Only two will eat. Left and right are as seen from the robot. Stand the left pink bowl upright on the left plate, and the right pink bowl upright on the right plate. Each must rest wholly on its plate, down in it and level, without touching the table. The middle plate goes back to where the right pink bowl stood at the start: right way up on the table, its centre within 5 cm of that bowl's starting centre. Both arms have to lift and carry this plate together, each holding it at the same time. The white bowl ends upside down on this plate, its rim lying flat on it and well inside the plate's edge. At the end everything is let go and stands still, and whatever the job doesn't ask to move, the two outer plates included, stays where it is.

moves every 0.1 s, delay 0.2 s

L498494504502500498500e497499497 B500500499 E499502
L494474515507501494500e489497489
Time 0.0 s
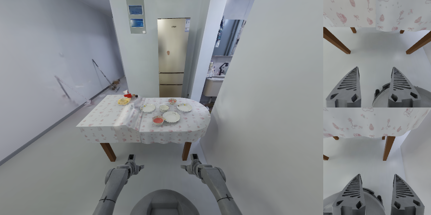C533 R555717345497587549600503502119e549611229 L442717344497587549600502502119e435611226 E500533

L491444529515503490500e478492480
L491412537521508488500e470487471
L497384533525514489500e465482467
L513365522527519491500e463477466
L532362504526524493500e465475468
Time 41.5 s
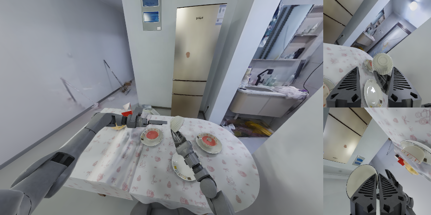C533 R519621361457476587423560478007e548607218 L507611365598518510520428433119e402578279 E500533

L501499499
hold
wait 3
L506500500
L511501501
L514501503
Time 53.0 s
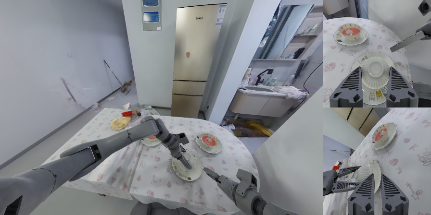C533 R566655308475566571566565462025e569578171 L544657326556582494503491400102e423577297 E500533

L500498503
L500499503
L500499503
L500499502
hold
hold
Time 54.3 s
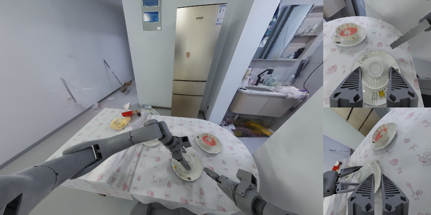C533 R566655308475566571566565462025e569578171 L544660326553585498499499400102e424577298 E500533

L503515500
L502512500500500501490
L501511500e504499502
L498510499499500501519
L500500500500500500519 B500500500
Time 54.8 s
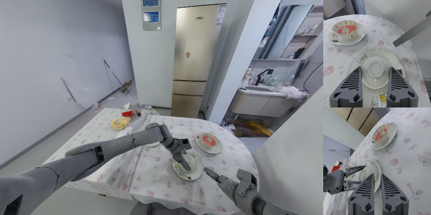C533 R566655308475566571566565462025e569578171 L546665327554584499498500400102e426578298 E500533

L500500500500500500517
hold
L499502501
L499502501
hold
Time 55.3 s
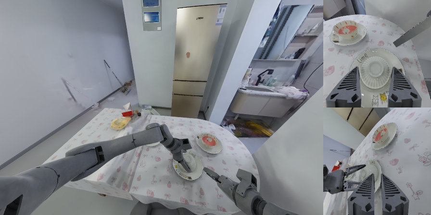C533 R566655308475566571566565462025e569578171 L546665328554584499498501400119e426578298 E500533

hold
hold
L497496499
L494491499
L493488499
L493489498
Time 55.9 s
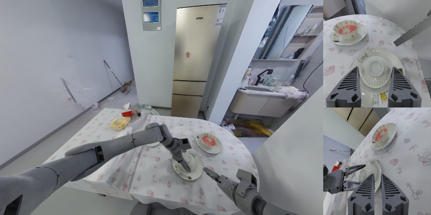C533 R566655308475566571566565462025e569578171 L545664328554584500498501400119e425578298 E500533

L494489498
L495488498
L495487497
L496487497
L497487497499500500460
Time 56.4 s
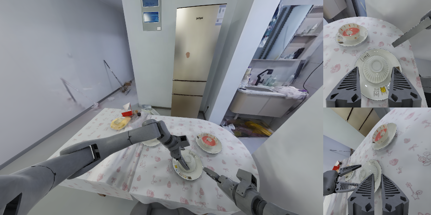C533 R566655308475566571566565462025e569578171 L542659329553584500499501400119e422575298 E500533

L497487498499500500460
L498487498499500500460
L499487498499500500460
L500492497500501500461e498492505
L501497497500501500485e498494504
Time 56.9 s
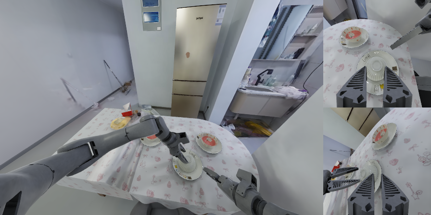C533 R566655308475566571566565462025e569578171 L540652329553585500499501400054e421573299 E500533

hold
hold
L501499498
L501499498
hold
hold
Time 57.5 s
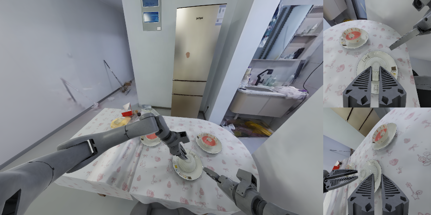C533 R566655308475566571566565462025e569578171 L540651328553585500498501400026e420572300 E500533

hold
L503499498499499499500e500503498
L513495494497498495500e502510494
L526489487495496491500e504520488
L536484481492494487500e506529481
L541478478489491483500e508537472
L541474481486488480500e509543463
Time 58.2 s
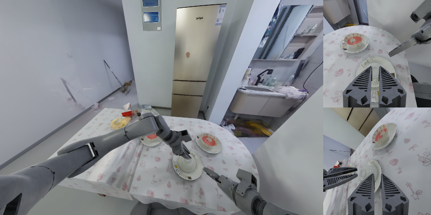C533 R566655308475566571566565462025e569578171 L549645326563577499504495400026e421579294 E500533

L536473485484485479500e510545454
L525475493482481479500e511545446
L511481501480478480500e511543437
L495492509478476481500e512538429
L479505512477474483500e512532423
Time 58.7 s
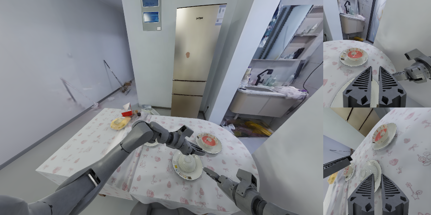C533 R566655308475566571566565462025e569578171 L562630326585553505525468409026e425596275 E500533

L463521512476472486500e512523419
L450535507476472490500e511515418
L442546499476473493500e511506422
L440552489478475495500e511499427
L441554481480479497500e510494435
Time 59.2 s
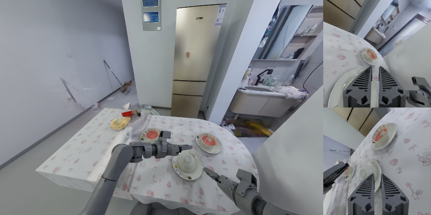C533 R566655308475566571566565462025e569578171 L543637336586538533550431448026e429608239 E500533

L448547479483482498500e509491448
L461537479487487499500e507491461
L477523484492493500500e505494476
L492509492497497500500e502497490
L500502497
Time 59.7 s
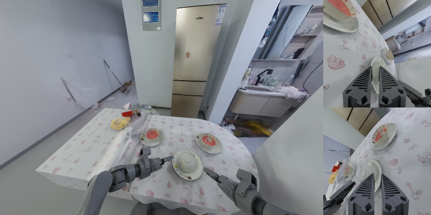C533 R566655308475566571566565462025e569578171 L516658329575547547558420487026e433605213 E500533

hold
hold
hold
R499505501500502500500 L502505500
R499510502500503501500 L504508501
R501513503500503501500 L503512501
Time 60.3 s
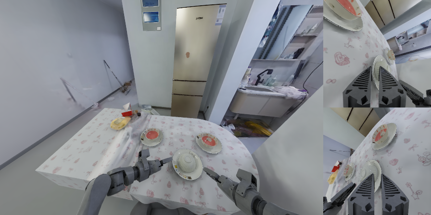C533 R566655308475566571566565462025e569578171 L515660328574547548558419489026e433605210 E500533

R501514504501503500500 L503511502e491500506
R499513504501503500500 L504510503e491500507
R500513503500504501500 L503511504
R500512505500503501500 L504510504
R499512506500502500500 L505509505
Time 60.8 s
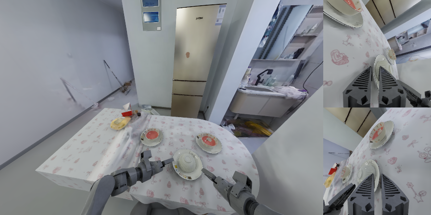C533 R565661309479565573564566460025e565580172 L518664329574547547558419489026e431605212 E500533

R498511508 L506508505
R498510509 L506507506
R499510509 L507506506
R499510509 L507505506
R500507506 L504504504
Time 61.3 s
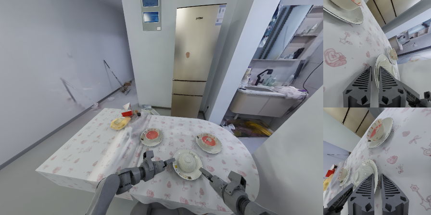C533 R564667313480565573562566458025e562584175 L521667331574548547558419490026e432606215 E500533

R500505504 L502504503
R500505503 L503504502
R500504502500500500475 L502503502500500500475
R500503501500500500475 L500503501500500500475e496500503
R500502500500500500493 L500502500500500500493
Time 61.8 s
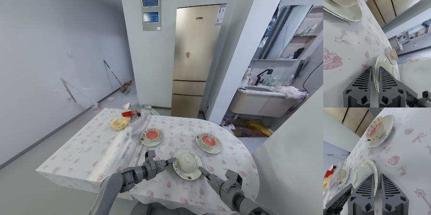C533 R564669315480565573562566458016e562586177 L523668333574547547558419490017e433607217 E500533

R500502499500500500495
R500502499500500500495
R501502499499501500495
R501496499 L501494500
R500490499 L501488500
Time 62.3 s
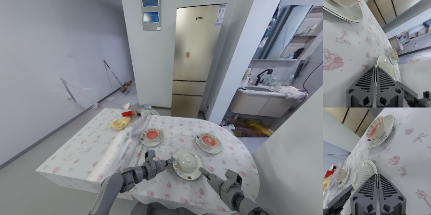C533 R564669316480565574562566459006e562586178 L523669333574548548559420490005e432607217 E500533

R500485499 L501483500
R501485499 L501483500
R501486498 L501483499
R500486498 L501483500
R501488498 L502485500e496499501
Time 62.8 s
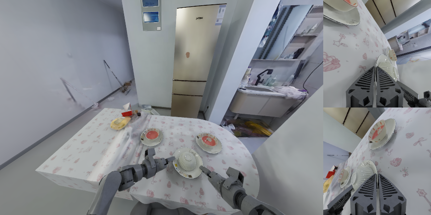C533 R564663316481565574562566458006e562585177 L523664333574548548559420490005e433607216 E500533

R501494498 L502491500e494499502
R500499498 L500495500
L500497501
L501497501
L501497501
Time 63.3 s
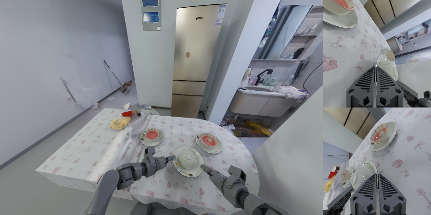C533 R564659316481565574562566458006e563585176 L523660333574548547559420490005e432606216 E500533

L501497501
L500497501
L500498501
L501498501
L501498501
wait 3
R501500505500499500495 L502498505
R503499511 L503498510500499500496
R504498516500498500495 L503498513
R504498516 L504498513500498500496
R505497517501498499495 L504498514
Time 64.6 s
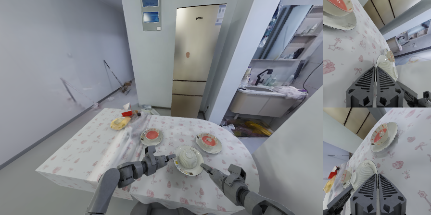C533 R564659318480565573562566458006e564586178 L523659335574548548559420490005e433607218 E500533

R505497516 L504498513e496502512
R504498516 L504499512500499500496e494501513
R504497516500498500495 L503499512
R504497517 L503499513500499500496
R504497518 L503499513499498500496
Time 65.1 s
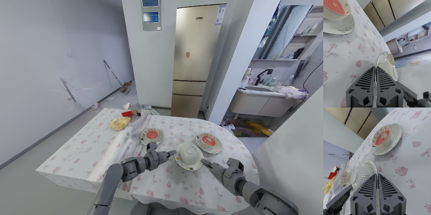C533 R567658324478565573563566459006e568592184 L525657341572548550559420491006e434608222 E500533

R505497518501499500495 L504499513
R506496517 L505498511e500502510
R505496517501498500495 L504499511500499500495e498501510
R505496517 L504499512
R505496518 L504499512500499500495
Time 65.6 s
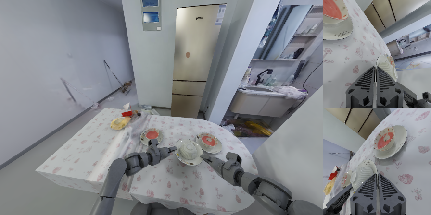C533 R569657331476565572564566461006e573597192 L527656347571548551559419493006e436609227 E500533

R505496518501499500495 L504499513500498500495
R505496518501498500495 L504499512
R505496517 L504500511
R505496517 L504500512500499501495
R505496518501499499495 L504501512
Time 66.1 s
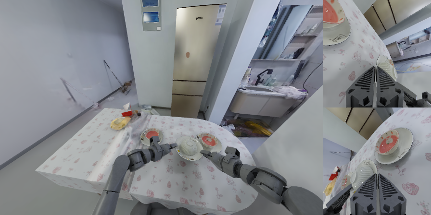C533 R571656338474565571565566463006e577600200 L529655353570547553559419495006e438610231 E500533

R505496518501498500495 L504501512500499500495
R505497518 L504501512500498500495
R505496518500499500495 L504501513
R504496517500499500495 L503501512
R503497518501498500495 L503502512500499501495
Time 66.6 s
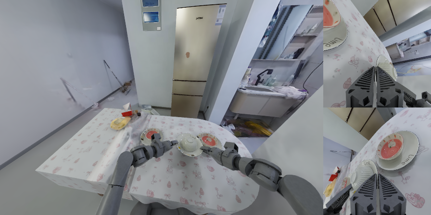C533 R573655345473565571566566464006e582603207 L531654358569547555559419496006e441610235 E500533

R504498518 L503503512
R504497518501499500495 L503502513500498501495
R504497518501499500495 L503502513
R504498518501498500495 L503503513
R504498517 L503503512499499501495
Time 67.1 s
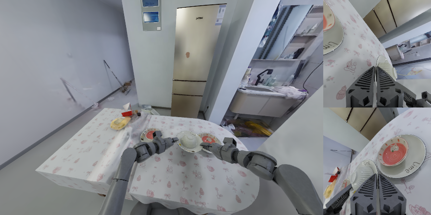C533 R575655352471565570567566466006e585604215 L533653364568547557559419497006e443611240 E500533

R504497518 L503503512
R504497518501499500495 L503503513500498501495
R504497519501498500495 L504502513
R504497519 L503503512e498499512
R503497519501498500495 L503503513500499501495e497499512
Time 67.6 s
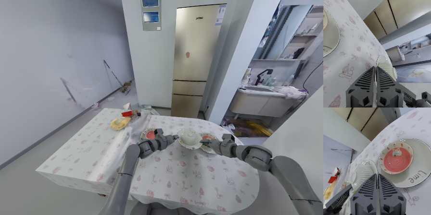C533 R577655358470565569568566467006e589605223 L535654370566548558559419499006e445610244 E500533

R503497517 L502503512
R503497517 L503502512500498500495
R503497518500499500495 L503502512
R504497518500498500495 L503503512
R504497519 L504502513500499501495
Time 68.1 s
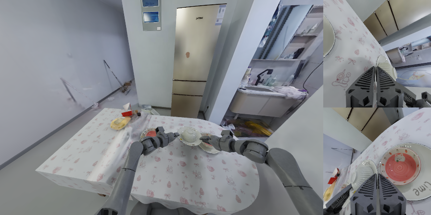C533 R579655365468565569568566469006e592604231 L536654376565547560559419500006e446610249 E500533

R504497519501499500495 L504502513
R504497518501498499495 L504502512500499501495e498498512
R504497517 L504503511e497497513
R504498517 L503503512500499501495
R504499518501498500495 L504503512
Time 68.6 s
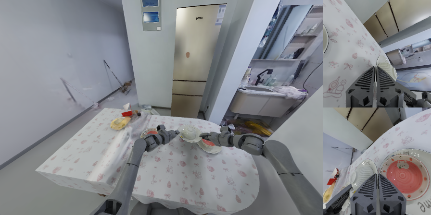C533 R582655372466566567569566470006e594603240 L538654382563547561559419502006e447609254 E500533

R504498519 L504503512500498501495
R505498519 L504503512
R504498517501499500495 L504503512e498496513
R504498517501498500495 L504503512500499501495e496496514
R504498518 L503504512
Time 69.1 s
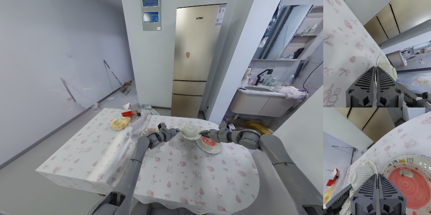C533 R584656380465566567570566472006e596601249 L540655389562548563559419503006e449607260 E500533

R504499518 L503504512
R504498518501498500495 L504503512500499500495
R505498519e508491517 L505503512
R505498518 L505503512501499500495
R505497518502499500495 L505502512
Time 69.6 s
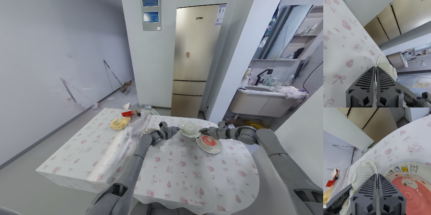C533 R585657386463566565570566474006e598599256 L541656394560548564559419505006e449606265 E500533

R504497519 L505502512500499501495
R505497519501499500495 L505502513
R505498519 L505502513501499501495e498493516
R505497519501498499495 L506502512e498493516
R503497518 L503503511500499500495
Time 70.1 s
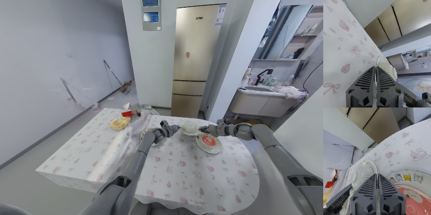C533 R588658393462566565571566475006e600595264 L544657400559548565559419507006e451603271 E500533

R504497518501498500495 L504502511
R504499518 L505504511500499500495
R505499518502499500495 L505504512501499501495
R505499519502498500495 L505503512501499501495
R505499519 L505503512501499501495
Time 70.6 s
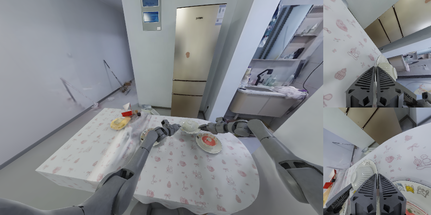C533 R589660400460566564572566477006e599590274 L545659405557548567558419508006e452600277 E500533

R505497518 L505502511e501490516
R503501515 L504506509e499490516
R501506512 L501511507
R501508510 L501513505
R501509510 L502513505
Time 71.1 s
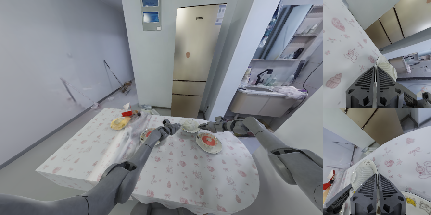C533 R591664405459566563572566478006e597585283 L547663410556548568559419509006e454596284 E500533

R501509511 L502513506
R501504509 L502508504
R501500508 L501505503
R500502505e495494510 L501507500
R500502504501499500521 L501506499500500501521
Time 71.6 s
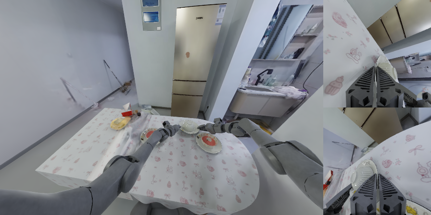C533 R592669407459565563572566479006e594583287 L547668412556548568558419509006e455592288 E500533

R499501502500499500521e500496505 L501505498500500501521
R500498503501499499516e502498501 L500505497499501501516e497497504
R505496505 L498508497e496497504
R501498503 L492509500500500503500
R499498503 L494509499
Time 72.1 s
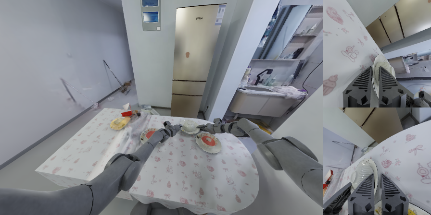C533 R592670407458565563572566479024e593582290 L550667412557546568556418508026e456591289 E500533

R500497503 L499506497
R503494499 L496501494
R506492494 L493497491
R506495489 L494498489
R505496488 L493498489
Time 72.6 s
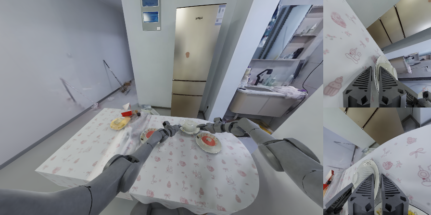C533 R592667408458564564573566481024e594582288 L547667411555547569559419508026e454592288 E500533

R506494488 L492496489
R505494489 L493496490
R504494490 L494495491
R504492490 L494493491e489506491
R504492491 L495494492e490505492
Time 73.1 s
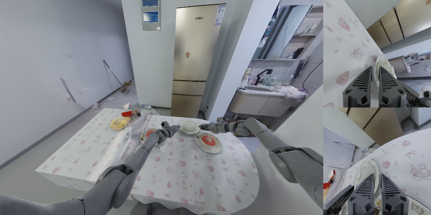C533 R595663404458564564573566481024e599585282 L544664407555547569559419508026e450598281 E500533

R503492493 L494493495
R501489495 L497490496
R501490496 L499490496
R500496496 L500495497
R500500497 L500500498
